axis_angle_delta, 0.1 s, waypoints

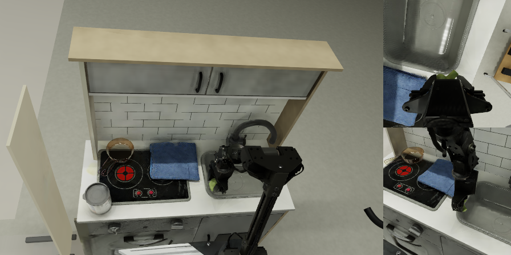R 252 -6 60, 1 1 -100, -97 -25 -1, 36. Camera -198 252 887, 61 -20 -76, -12 -98 15

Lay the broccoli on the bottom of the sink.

position: 0.9 -1.8 0.2; rotation: -0.27 0.68 0.69 1.6; gripper: 0.0
